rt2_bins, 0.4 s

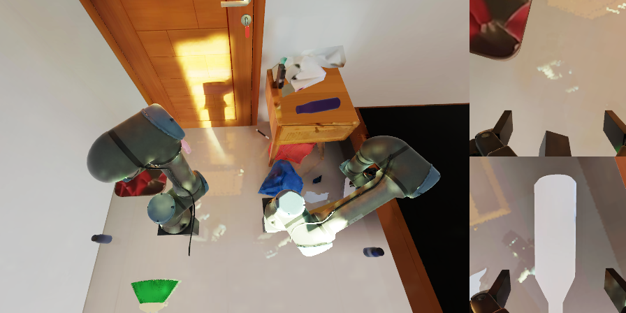R 195 -853 148, 16 -6 -99, -37 -93 -1, 88. L 312 365 397, -3 1 -100, 30 -95 -2, 87. Camera -196 -46 1429, 46 0 -89, -4 -100 -2

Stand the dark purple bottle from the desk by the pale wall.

0 128 128 128 128 128 128 0 153 50 169 120 117 80 0
